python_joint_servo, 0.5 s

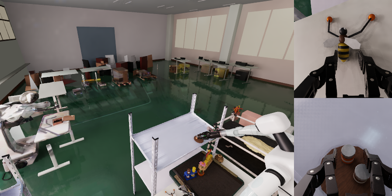R joints 101 -65 -112 49 22 -14 -25, 719 -26 337, 69 56 -45, 67 -74 10, 44. L joints -39 48 43 -42 -25 0 76, 468 495 6, 68 15 -72, -12 -94 -31, 35. Camera -117 1122 1421, 79 -45 -42, -49 -87 0
right.servo_j([1.765, -1.128, -1.963, 0.848, 0.390, -0.248, -0.428])
right.gripper.move(0.044)
left.servo_j([-0.687, 0.841, 0.748, -0.740, -0.439, 0.005, 1.325])
left.gripper.move(0.035)

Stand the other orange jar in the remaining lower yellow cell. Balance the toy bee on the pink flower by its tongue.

right.servo_j([1.765, -1.128, -1.963, 0.850, 0.390, -0.248, -0.428])
left.servo_j([-0.682, 0.837, 0.744, -0.742, -0.439, 0.003, 1.327])
